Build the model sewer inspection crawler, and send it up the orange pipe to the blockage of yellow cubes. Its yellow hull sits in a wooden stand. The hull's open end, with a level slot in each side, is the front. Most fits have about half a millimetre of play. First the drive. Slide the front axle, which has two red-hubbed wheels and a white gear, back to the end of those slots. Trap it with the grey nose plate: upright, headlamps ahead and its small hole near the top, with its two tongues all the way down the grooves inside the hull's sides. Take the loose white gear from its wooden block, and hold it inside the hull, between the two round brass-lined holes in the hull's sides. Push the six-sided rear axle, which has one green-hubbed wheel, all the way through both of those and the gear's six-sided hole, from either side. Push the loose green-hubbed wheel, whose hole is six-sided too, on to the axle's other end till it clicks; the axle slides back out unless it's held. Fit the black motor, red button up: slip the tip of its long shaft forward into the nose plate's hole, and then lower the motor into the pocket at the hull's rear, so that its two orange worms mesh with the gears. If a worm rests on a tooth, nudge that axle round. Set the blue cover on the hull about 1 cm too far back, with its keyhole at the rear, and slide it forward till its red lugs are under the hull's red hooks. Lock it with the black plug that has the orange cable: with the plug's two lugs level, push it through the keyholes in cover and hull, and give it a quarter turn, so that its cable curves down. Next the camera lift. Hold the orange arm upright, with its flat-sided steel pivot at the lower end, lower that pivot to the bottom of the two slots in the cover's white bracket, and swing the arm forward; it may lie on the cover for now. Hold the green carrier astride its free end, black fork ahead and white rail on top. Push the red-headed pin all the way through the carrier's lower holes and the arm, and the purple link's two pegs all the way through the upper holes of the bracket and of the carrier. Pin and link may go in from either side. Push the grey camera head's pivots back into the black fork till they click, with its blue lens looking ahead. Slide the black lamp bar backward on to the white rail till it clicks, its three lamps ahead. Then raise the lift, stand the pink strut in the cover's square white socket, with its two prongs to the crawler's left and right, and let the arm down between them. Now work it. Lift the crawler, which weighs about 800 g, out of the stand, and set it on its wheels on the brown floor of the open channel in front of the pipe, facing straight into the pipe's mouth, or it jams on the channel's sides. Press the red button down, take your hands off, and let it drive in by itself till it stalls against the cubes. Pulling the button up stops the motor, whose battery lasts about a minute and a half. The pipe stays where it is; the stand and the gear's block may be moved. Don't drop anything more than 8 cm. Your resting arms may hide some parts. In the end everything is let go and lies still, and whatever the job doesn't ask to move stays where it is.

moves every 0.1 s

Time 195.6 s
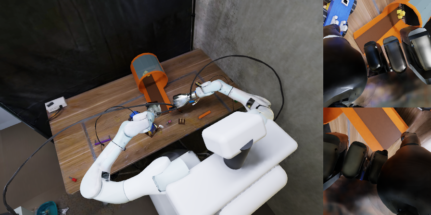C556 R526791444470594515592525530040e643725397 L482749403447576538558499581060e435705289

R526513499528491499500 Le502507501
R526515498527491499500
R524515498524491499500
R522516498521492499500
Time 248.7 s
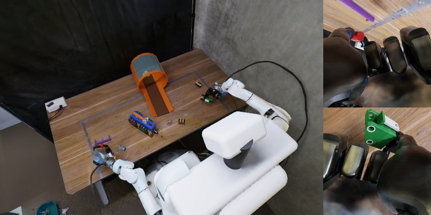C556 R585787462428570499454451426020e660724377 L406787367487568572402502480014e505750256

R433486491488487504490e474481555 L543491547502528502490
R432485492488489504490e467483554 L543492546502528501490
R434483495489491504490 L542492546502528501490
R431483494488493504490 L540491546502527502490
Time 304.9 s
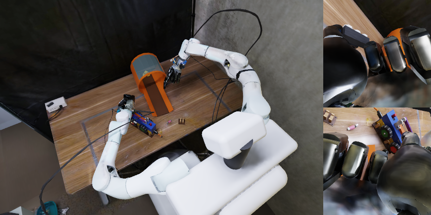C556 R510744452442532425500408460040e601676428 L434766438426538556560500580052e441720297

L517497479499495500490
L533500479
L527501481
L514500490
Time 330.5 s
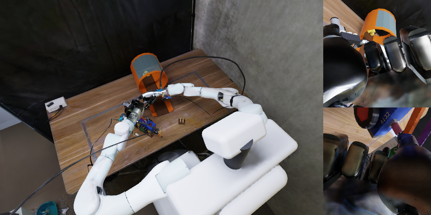C556 R467771428442533425579499439025e602723414 L455744413445533577581497559050e438693269

L499529475501514499460
L498542469502520500461
L497557462503524500479e515533481
L500561473501519499500e515554491
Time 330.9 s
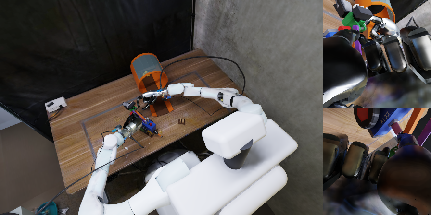C556 R467771428442533425579499439025e602723414 L456760401470529591595496532000e442700262

L505549491501512498500
L512521512502507499500
L515506522
L510497517
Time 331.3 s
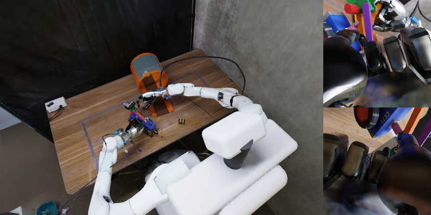C556 R467771428442533425579499439025e602723414 L460769404478528594597495524000e445714265

L505497507
Le502504500
hold
hold
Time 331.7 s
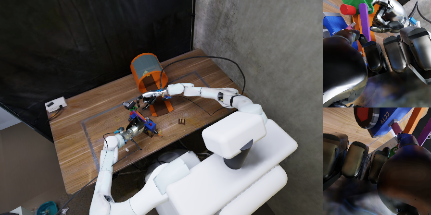C556 R467771428442533425579499439026e602723414 L460769405478528594597494524000e446716266

hold
hold
L502499502
L504499505
L505499506
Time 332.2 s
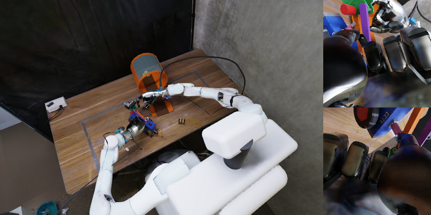C556 R467771428442533425579499439026e602723414 L461769406479528594597495524000e446717267

L505500505
L504500505
L504500505
L504500505
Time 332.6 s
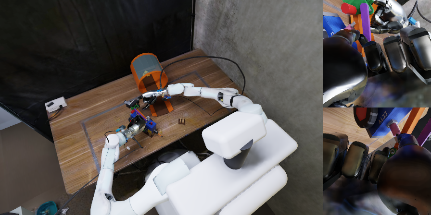C556 R467771428442533425579499439026e602723414 L462768408479528594597495524000e446718268

L503501503
L500500500
L500500500
L500500499
L500499499
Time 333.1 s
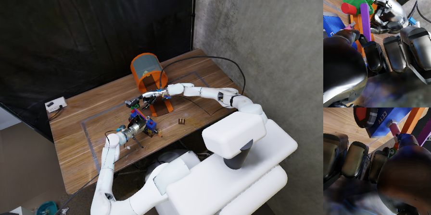C556 R467771428442533425579499439026e602723414 L462768408479528594597495524000e446718268

hold
hold
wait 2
L499499499
L498499498
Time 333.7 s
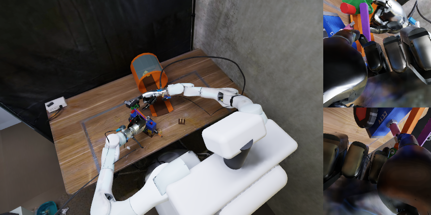C556 R467771428442533425579499439026e602723414 L462768408479528594597495524000e446718268

L497500497
L496500496
L496501495
L496501495
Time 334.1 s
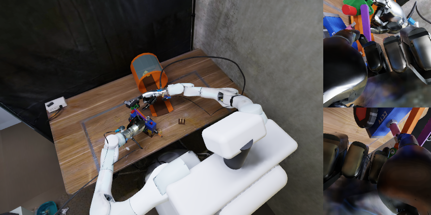C556 R467771428442533425579499439026e602723414 L461768407479527594597494524000e446717267

L496502494
L495501494
L495501493
L495501493
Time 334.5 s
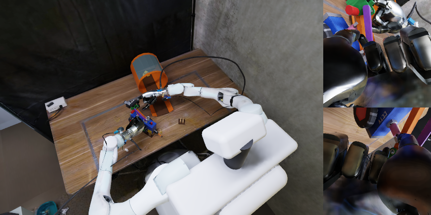C556 R467771428442533425579499439026e602723414 L460768404479527594597494524000e446715265

L496502495e503503496
L497502497e503505498
L498501499
L498501499
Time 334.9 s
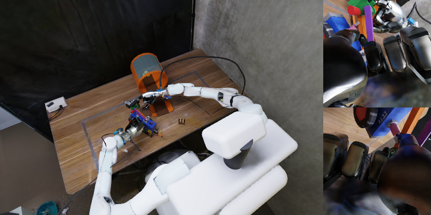C556 R467771428442533425579499439026e602723414 L459768404479527594597494524000e446716265

L499502499
L499502499
hold
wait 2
R499507504504498494500 L504489490500495502500
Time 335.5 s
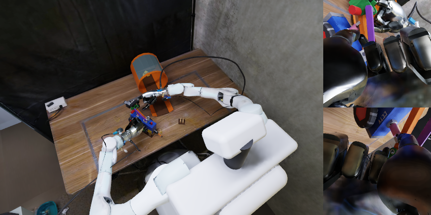C556 R467771428442533425579499439026e602723414 L459768403479528594597495524000e446716264

R499514508508496487500 L508478479500490503500
R496516513512496483500 L524481480500488503500e511481467
R495515516514495481500 L535491487499487503500e518507474
R494515515514495481500 L539492492500486502540
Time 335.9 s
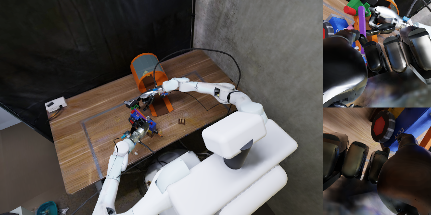C556 R468780432457555428581488443026e596717417 L464762398460526588591499542000e450709254

R493514515513495482500 L538488495501487503540
R494513512511495484540 L539499495500488503540
R495511511510496486540 L540510495500488503529e513533507
R495509509509497489540 L541514496500488502519e519546512
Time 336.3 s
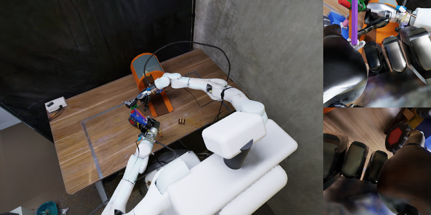C556 R467786437479575437581477445069e583710418 L477763396439522576578506562059e455718253

R496508508507498491530 L543514497500487501506
R498504504504499495518 L538516498500490501500
R499501502502500498506 L536520499500492500500
L530523498500492500500
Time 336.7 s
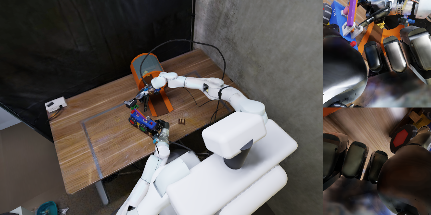C556 R466788439484579440580475445092e578707417 L488769395426518565567508574062e465736259

L530525497499492500500
L528531497499492501500e521523517
L528537497499492501500e518519519
L520525499499497500500
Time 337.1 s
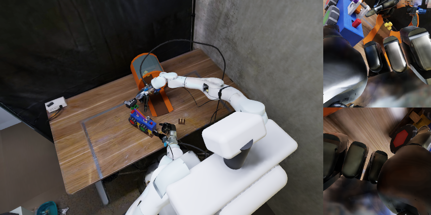C556 R466788439484579441580475445092e578707417 L496780394418517555557510582062e474745265

L512510500
hold
hold
hold
R499508494500500500492 L493502506
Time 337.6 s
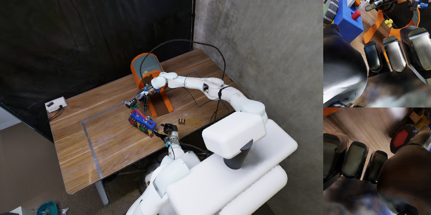C556 R466788439484579441580475445092e578707417 L498781394418517555557509581062e475746265

R497514490500500500492 L486503510
R498514488 L484501509
R498513489 L487500508e483494511
R498511491 L489502507e482494512
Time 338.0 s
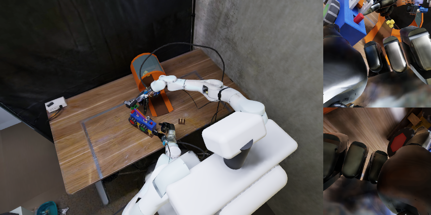C556 R466792436484579441580475445086e577710416 L493783397419519555557509581062e471745268

R498511491 L488500508
R499509492 L492500506
R498506494 L494501504
R498506495 L493500504
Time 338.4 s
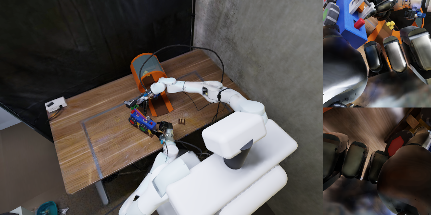C556 R465795433484579441580475445086e577711415 L490783399419518555558509581062e468743270

R498507494 L493501504
R499508494 L493501505e492496506
R499507495 L494501504e492496506
R499503496499500500460 L496499503501500501460
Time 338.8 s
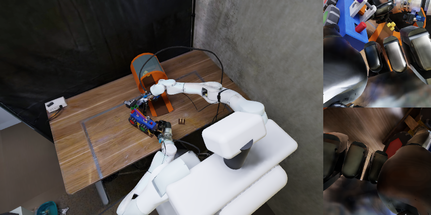C556 R465797432485579441580475445077e577712414 L488783401419518555557509581055e466743272

R500501498499500500460 L499500501500500501460
R500501499499500500460 L500501500500500501460
R500501500500500500460 L500500500500500500460
R500501500500500500460 L499500499500500500460
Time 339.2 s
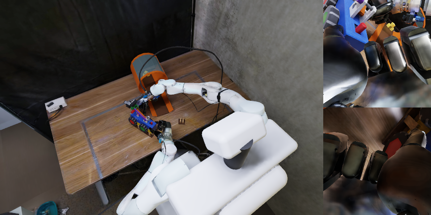C556 R465797431485579440580474445069e576712414 L488783401419517556557509581048e466743272

L499501499
L500501500
L500500500
hold
R500500499502500499490 L499500498502500499490
R499498499504500498490 L498500497503500498490
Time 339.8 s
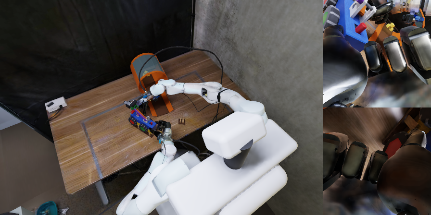C556 R465797431485580442579474445069e577712415 L488783401419517556558507581048e466742271

R499495498505500497490 L497498496504500497490
R499492498505500496490 L497496496505500496490
R499484498504499497490 L498488497505500497490
R498476499503499499490 L498480498504500498490
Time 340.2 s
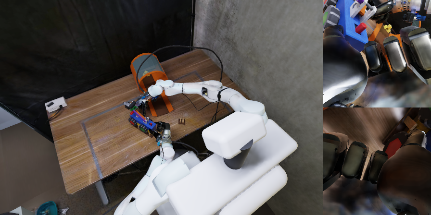C556 R465795431490584446578473443069e577710416 L487782399420518557558501581048e464739267

R498473501 L498473500503499499490
R496472502 L497472502
R497480502 L497481503
R496487503 L497488503e494497503
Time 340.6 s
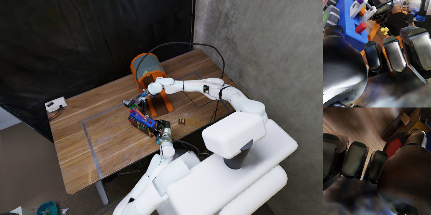C556 R465789430490584447578474443069e579708418 L487776399420518557558500582048e463738267

R497492502 L497493502e495497503
R497493502 L498494502
R497493502 L498494502
R497493502 L498494502
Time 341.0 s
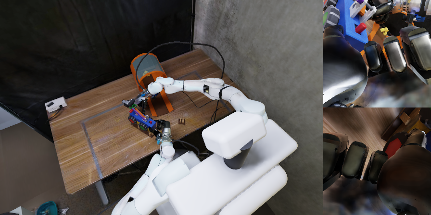C556 R465789430490584447578474443069e579707418 L487775399420518557558500582048e462738268

R498494502 L498495502
R499496501 L499497501
R499498501
hold
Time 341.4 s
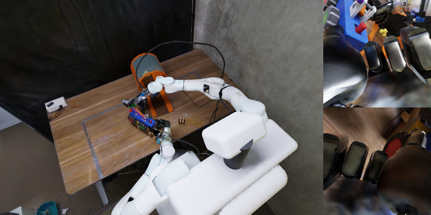C556 R464787431489584447578475443069e580707418 L487774399420517557557499582048e461737268

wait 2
R505495506500502500490 L503496504500503500490
R511491511500504500490 L506491508500505500490
R519493519500508500490 L510493514500508500490
R524496524500510500490 L513496518500510500490
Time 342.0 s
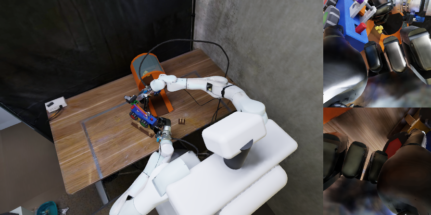C556 R469785436485584448574474437069e585706420 L489772403424517563564499577048e460736270

R521500520500508500490 L511500515500508500490
R522501519500508500490 L512501515500508500490
R525502522500510500490 L513502517499510500490
R524502521500509500490 L513501516499509500490
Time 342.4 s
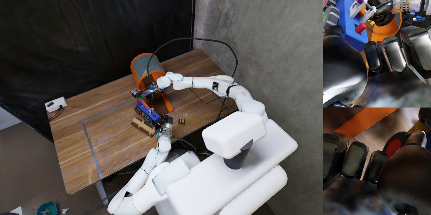C556 R478784445479584451565474429069e593707422 L494771409433517572573499569048e457736274

R524501521500509500490 L512501517500509500490
R526501524500510500490 L514501519500510500490
R524502521500509500490 L512501517500509499490
R524501521500509500490 L512501518500509499490
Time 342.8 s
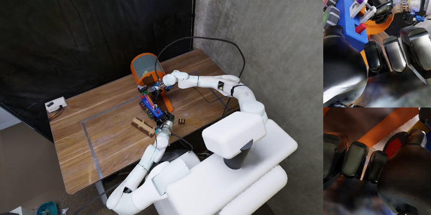C556 R487784453473585454556474421069e601707422 L498771416442517580581499559048e455735279

R527501524500510500490 L513501520500510500490
R524501521500509500490 L512501518500509500490
R523501521500509500490 L512500519500509500490
R526501523500510500490 L513501521499511500490
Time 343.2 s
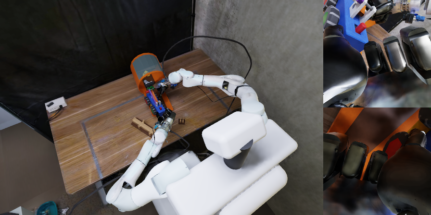C556 R497785462467584457545474414069e608707422 L503772423453517587588499547048e454735285

R524501520500509500490 L512500519500509500490
R523507519501509500490 L511507518500509499490
R522513518501509500490 L511513518500509499490
R520514514500507500490 L510513514499507500490
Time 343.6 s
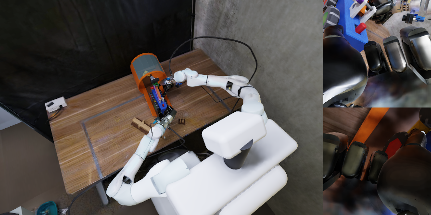C556 R505786469463585462535475410069e613708421 L506774430463516592593499537048e454736290

R511516506499503500490 L506516507499503500490
R504518502 L503518503
R502520499 L502519500
R501518498 L502517499
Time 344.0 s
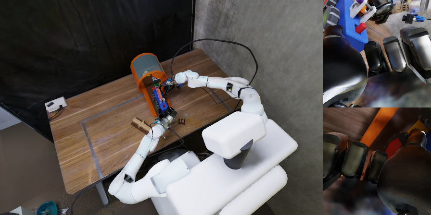C556 R507792471461584463532474409069e613710420 L507779432466516592594500535048e455737293

R502515498 L502514499
R502512498 L501512499e499499502
R501511498 L501511499e498498503
R500511498 L501511499
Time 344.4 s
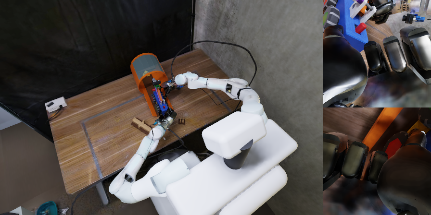C556 R507796471461584462532474409069e612711420 L508783432466516592594499535048e455738293

R500511498 L501511499
R501510498 L501510499
R501507498 L501507499
R501505498 L501505499
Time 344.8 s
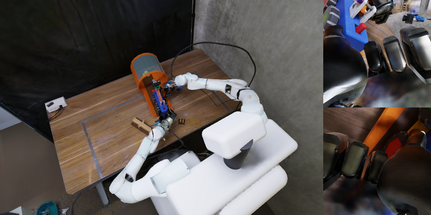C556 R507798471461584462532474409069e612712419 L508785432466516592594499535048e456738293

R501504498 L501503499
R501504498 L501503499
R501504498 L501503499
R501504498 L501503499
R501503498 L501502499
R500502499
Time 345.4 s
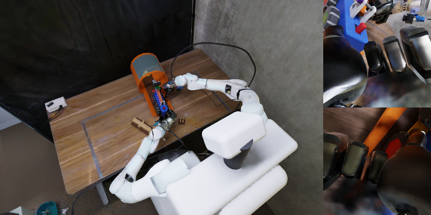C556 R507799471461584463532474409069e612713419 L508786432466517592594499535048e456738293

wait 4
R500502499 L500502500
R501504499500501500490 L500504499500501500490
R501505499 L500506499
R501505499 L500506499
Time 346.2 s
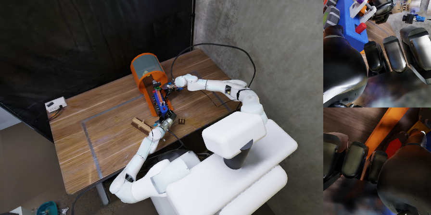C556 R508800470461584463532474409069e612713419 L508787431467517593594499534048e456738293

R500505499 L500505500500501500490
R500505499 L500506500
R499504500 L500504500
R499502500
